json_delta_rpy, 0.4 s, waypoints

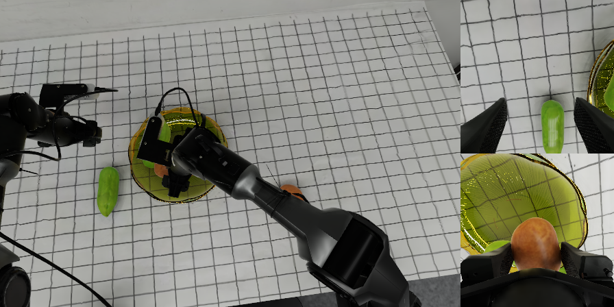R 350 91 110, 21 28 -94, -93 34 -11, 62. L 434 294 137, 22 -3 -98, -12 -99 0, 66. Camera 145 -3 751, 32 -4 -95, -13 -99 0

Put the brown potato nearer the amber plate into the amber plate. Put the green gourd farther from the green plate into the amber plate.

{"right": {"position": {"x": -14.2, "y": 24.5, "z": -26.4}, "rotation": {"roll": 0.1, "pitch": -0.2, "yaw": 0.1}, "grip": 0.33}, "left": {"position": {"x": 0.0, "y": 0.7, "z": 0.0}, "rotation": {"roll": 0.0, "pitch": 0.0, "yaw": 0.1}}}
